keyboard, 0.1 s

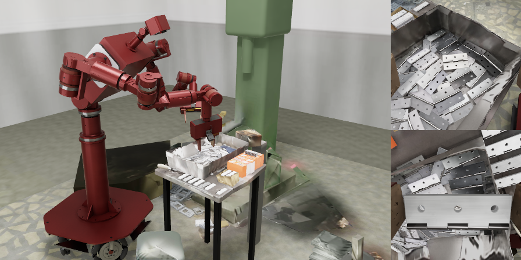R 50 688 1670, 0 98 21, -89 10 -45, 62. L -11 649 1930, 0 57 -82, -100 1 0, 74. Camera 858, 0 34 94, 100 0 0

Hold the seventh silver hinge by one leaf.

R> a12 w25 i5 e5 j2 x13 L> d1 f4 s4 i1
